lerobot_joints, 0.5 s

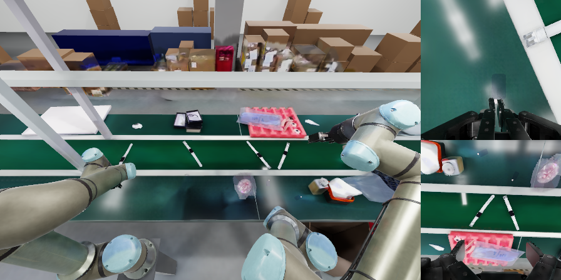R joints 45 -127 111 -96 -71 -42, 374 -436 420, 48 -1 -88, -1 100 -2, 88. L joints 103 -85 133 -138 -90 -231, 354 591 32, 0 0 -100, 90 -43 0, 6. Camera -83 50 940, 66 -1 -75, -1 -100 1
{"right_j1.pos": 45.0, "right_j2.pos": -127.3, "right_j3.pos": 110.9, "right_j4.pos": -96.2, "right_j5.pos": -70.8, "right_j6.pos": -41.5, "right_grip.pos": 100, "left_j1.pos": 102.7, "left_j2.pos": -85.4, "left_j3.pos": 133.2, "left_j4.pos": -137.6, "left_j5.pos": -89.9, "left_j6.pos": -231.1, "left_grip.pos": 7}

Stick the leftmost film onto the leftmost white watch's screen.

{"right_j1.pos": 45.0, "right_j2.pos": -127.3, "right_j3.pos": 110.9, "right_j4.pos": -96.2, "right_j5.pos": -70.8, "right_j6.pos": -41.5, "right_grip.pos": 100, "left_j1.pos": 102.9, "left_j2.pos": -83.9, "left_j3.pos": 127.5, "left_j4.pos": -133.3, "left_j5.pos": -90.1, "left_j6.pos": -254.8, "left_grip.pos": 1}
